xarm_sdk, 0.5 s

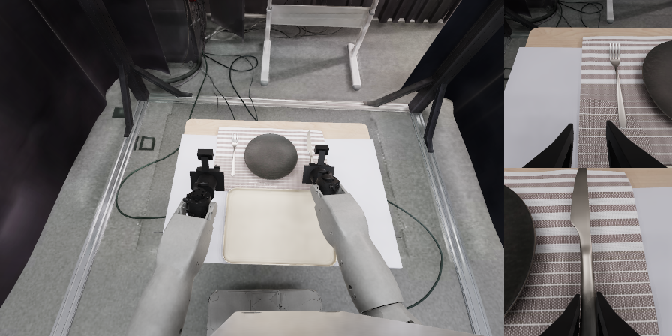R 587 -176 45, 71 -5 -70, -7 -100 0, 14. L 541 188 135, 81 -3 -58, -3 -100 0, 27. Base. Head 0 64. Camera 161 59 875, 46 -1 -89, -1 -100 0
right.set_servo_cartesian([587.2, -176.3, 45.3, -180.0, -45.5, -4.1])
right.set_gripper_position(130)
left.set_servo_cartesian([540.9, 188.1, 135.2, 179.9, -54.6, -1.7])
left.set_gripper_position(255)
base.move(0.0, 0.0, 0.0)
head.move(0.0, 64.0)

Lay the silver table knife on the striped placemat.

right.set_servo_cartesian([586.0, -179.5, 17.4, -180.1, -44.9, -4.3])
right.set_gripper_position(0)
left.set_servo_cartesian([541.1, 187.9, 135.3, 180.0, -54.7, -1.8])
left.set_gripper_position(267)
